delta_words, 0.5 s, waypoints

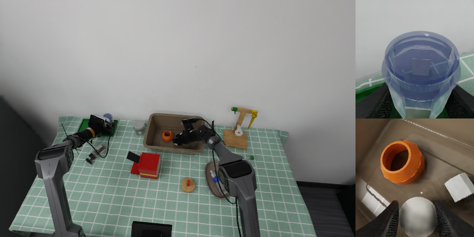R 13 831 562, -51 78 36, 82 32 47, 38. L -378 835 678, 38 42 82, 91 0 -42, 49. Camera 872, 1 76 65, 100 -1 0

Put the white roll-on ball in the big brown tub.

R right 0 close 2 L left 5 down 9 away 4 tipaway 1 ccw 1 close 42
